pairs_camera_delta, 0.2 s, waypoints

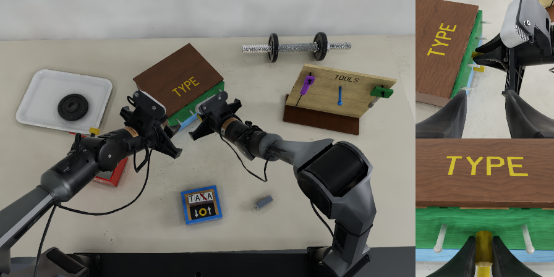R -16 -81 880, -53 -40 74, 78 -58 25, 14. L -91 -34 731, 47 -27 84, 77 59 -24, 36. Camera 865, 1 -38 -92

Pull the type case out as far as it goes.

R: position x=+5 y=+5 z=-1 rotation rx=-0.4 ry=+0.0 rz=+0.0 grip=-9 | L: position x=+0 y=+0 z=+0 rotation rx=+0.0 ry=+0.0 rz=-0.1 grip=-1
